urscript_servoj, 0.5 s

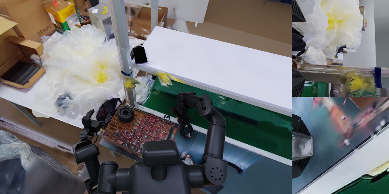R joints -103 -23 137 -66 -149 79 -25, 365 -265 26, -39 -22 -89, 45 -89 2, 44. L joints 3 14 34 -144 7 62 -43, 485 337 250, 93 -26 -26, -28 -96 -3, 108. Camera -156 47 1299, 57 -1 -82, -5 -100 -2
servoj([-1.7898, -0.4034, 2.3957, -1.1503, -2.5984, 1.3713, -0.4445]) # right
rq_move(150) # right
servoj([0.0452, 0.2485, 0.5860, -2.5063, 0.1305, 1.0874, -0.7540]) # left
rq_move(0) # left

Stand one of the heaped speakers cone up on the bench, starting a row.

servoj([-1.9411, -0.5929, 2.3323, -1.4307, -2.5487, 1.3119, -0.4838]) # right
rq_move(176) # right
